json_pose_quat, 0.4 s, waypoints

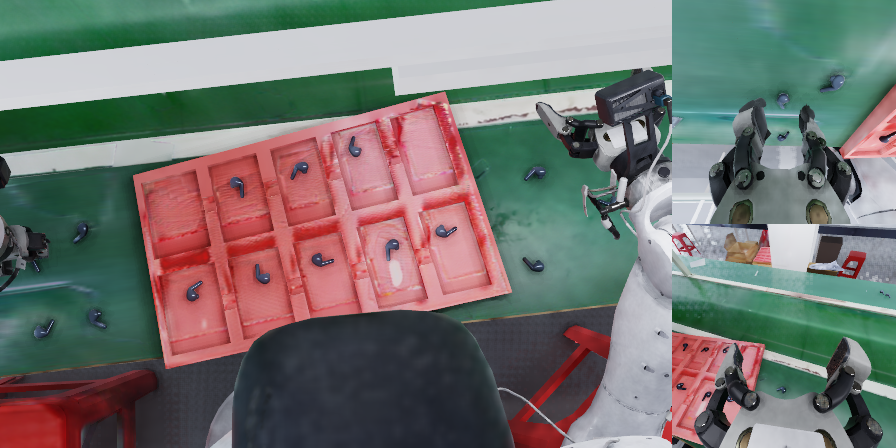R 459 -340 280, 92 27 -28, 28 -96 1, 120. L 370 431 45, 1 -1 -100, 8 -100 1, 42. Camera 163 -2 1221, 16 -2 -99, -12 -99 0
{"right": {"position": [0.459, -0.340, 0.280], "rotation": [0.080, -0.791, -0.117, -0.596], "gripper": 0.120}, "left": {"position": [0.370, 0.431, 0.045], "rotation": [0.005, 0.999, 0.038, 0.002], "gripper": 0.042}}

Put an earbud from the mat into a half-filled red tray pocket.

{"left": {"position": [0.367, 0.431, 0.033], "rotation": [0.003, 0.999, 0.039, 0.003]}}
